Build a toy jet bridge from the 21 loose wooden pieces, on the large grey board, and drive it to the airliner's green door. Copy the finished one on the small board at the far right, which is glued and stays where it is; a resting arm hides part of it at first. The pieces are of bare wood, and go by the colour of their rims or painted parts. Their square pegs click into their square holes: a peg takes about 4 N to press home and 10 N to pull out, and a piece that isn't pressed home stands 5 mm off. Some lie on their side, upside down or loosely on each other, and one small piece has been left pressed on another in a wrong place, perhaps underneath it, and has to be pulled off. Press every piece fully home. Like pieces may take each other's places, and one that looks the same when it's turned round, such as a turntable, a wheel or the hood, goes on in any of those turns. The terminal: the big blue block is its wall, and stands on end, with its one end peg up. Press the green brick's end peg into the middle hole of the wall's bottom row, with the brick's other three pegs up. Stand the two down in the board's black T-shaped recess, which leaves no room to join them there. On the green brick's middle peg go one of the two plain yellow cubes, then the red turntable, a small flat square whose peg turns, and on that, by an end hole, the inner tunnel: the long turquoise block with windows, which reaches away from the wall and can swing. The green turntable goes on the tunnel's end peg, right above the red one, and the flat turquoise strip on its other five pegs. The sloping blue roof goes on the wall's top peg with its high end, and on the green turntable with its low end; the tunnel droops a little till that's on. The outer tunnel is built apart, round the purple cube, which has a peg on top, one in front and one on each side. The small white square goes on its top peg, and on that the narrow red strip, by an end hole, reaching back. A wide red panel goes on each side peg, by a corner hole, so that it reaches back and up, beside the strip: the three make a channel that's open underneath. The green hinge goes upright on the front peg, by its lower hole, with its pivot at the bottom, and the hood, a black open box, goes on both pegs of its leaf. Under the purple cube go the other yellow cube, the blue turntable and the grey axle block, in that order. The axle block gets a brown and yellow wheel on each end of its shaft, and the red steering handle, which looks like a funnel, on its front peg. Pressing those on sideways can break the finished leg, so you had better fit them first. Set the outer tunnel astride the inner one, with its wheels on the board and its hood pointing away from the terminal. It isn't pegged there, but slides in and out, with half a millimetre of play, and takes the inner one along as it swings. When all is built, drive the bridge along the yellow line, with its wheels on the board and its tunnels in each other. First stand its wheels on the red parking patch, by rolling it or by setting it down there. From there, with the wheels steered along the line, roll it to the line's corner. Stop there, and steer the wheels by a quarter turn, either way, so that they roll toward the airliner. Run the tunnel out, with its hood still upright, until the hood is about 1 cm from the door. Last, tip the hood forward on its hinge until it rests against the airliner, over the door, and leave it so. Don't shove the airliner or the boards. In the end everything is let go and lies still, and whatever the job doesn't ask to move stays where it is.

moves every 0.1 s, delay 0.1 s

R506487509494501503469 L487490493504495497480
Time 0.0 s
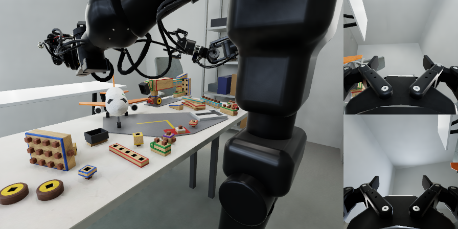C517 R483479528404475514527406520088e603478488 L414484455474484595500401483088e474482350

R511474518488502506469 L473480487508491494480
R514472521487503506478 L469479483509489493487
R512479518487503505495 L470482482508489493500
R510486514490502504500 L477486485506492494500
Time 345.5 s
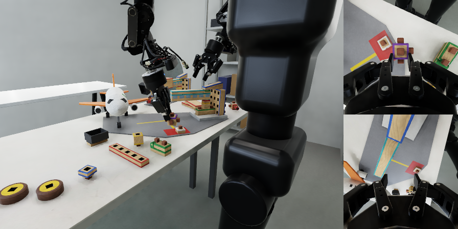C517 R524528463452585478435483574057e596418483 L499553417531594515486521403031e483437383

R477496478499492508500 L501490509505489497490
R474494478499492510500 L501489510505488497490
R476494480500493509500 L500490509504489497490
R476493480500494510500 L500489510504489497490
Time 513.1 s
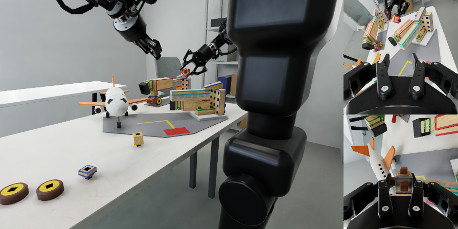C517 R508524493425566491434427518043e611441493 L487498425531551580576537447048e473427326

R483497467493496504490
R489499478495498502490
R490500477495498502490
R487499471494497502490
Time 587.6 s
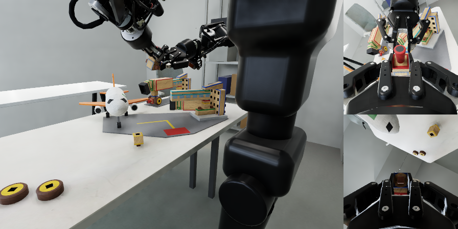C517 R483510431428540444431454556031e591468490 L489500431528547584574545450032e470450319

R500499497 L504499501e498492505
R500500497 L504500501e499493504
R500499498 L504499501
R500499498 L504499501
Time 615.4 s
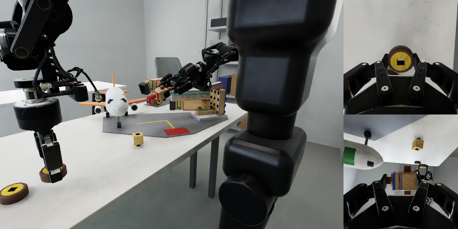C517 R484535424423543454443484581059e590482484 L437563353498600509567508426052e466446344

L509491519505498500490e502487506
L510492518504499500490
L515491524506499499490
L518488532508499499490
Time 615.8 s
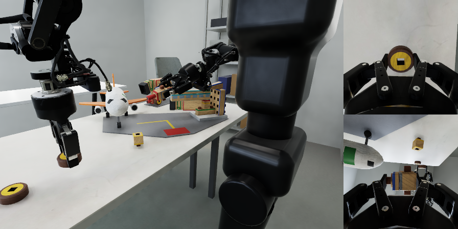C517 R484535425422543454443484581059e590482484 L442560360498599515568512428052e467441344

L510492519505499499490
L511491519505499499490
L515489524506498499490
L518486531507499499490
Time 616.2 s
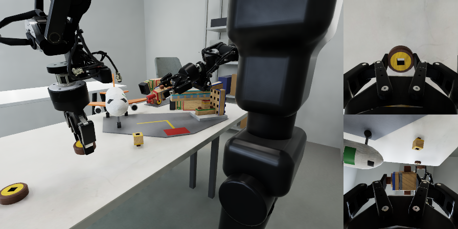C517 R484535425422543454443484581059e590482484 L448556370499597523570517431052e468437344

L511491518505500499490
L511491518505500499490
L515488523505499499490
L519485530507500499490
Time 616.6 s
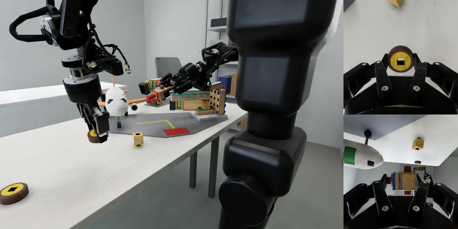C517 R484535425422543454443484581059e590482484 L453552379501595530571521432052e469433343

L512490518504500500490
L512490517504500499490
L516487523505500499490
L520485528506501499490
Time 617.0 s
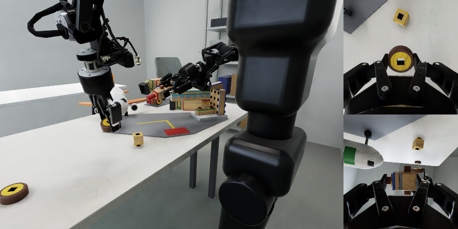C517 R484535425422543454443484581059e590482484 L460547389502593537571525434052e470429343

L513490517504501499490
L513490517503501499490
L517487522504501499490
L522483528506502499490
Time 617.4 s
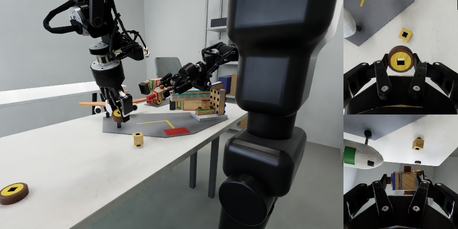C517 R484535425422543454443484581059e590482484 L467542397504590542570528435052e471427344

L513490516504502500490
L514490516503502500490
L519486520503502499490
L524482526505503499490e503495499
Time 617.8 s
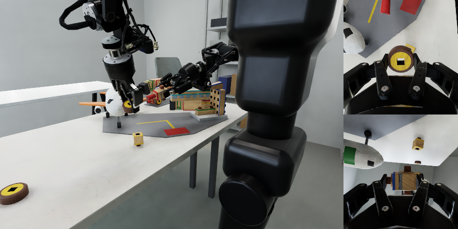C517 R484535425422543454443484581059e590482484 L473538403505589546569530434052e472425344

L513489516503502500490e501498497
L514489515503502500490
L519486519503503500490
L524482524505504499490
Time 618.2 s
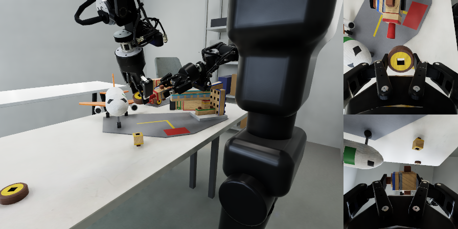C517 R484535425422543454443484581059e590482484 L480532411507586550567533434052e473423345

L514490514503503500490
L513491511502502500490
L515490512502502500490
L516489514502503500490
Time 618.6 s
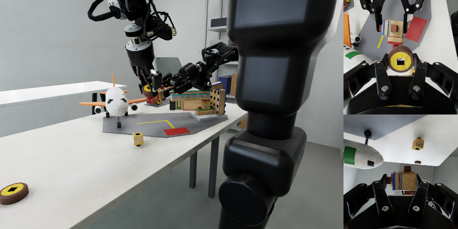C517 R484535425422543454443484581059e590482484 L487527417509584553565536433052e474421347

L512492511501503501490
L510493509501503501490
L507495506
L505497505
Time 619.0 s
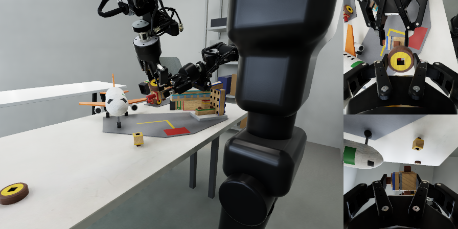C517 R484535425422543454443484581059e590482484 L490525420510583554563537431052e475419348

L505499505501501500490
L506499506
L507499506
L507500506501501500490
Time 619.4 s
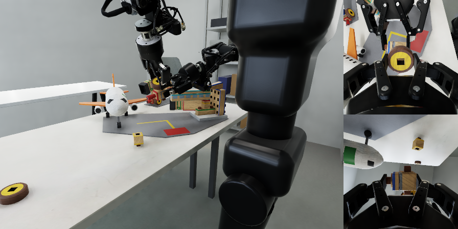C517 R484535425422543454443484581059e590482484 L492524423510583555562538431052e476419350

L505500504
L503501501
hold
hold
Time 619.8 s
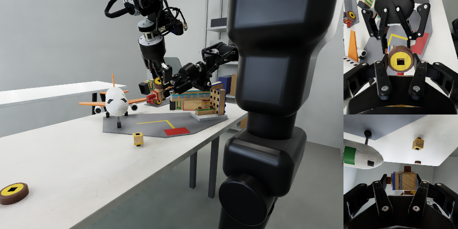C517 R484535425422543454443484581059e590482484 L493524423511583555561538431052e476419351

hold
L501501501
R501499500499500501490 L502503502
R501498500 L501503502
R500498499 L501503502
R499498497 L500501503
R499499496 L500499504
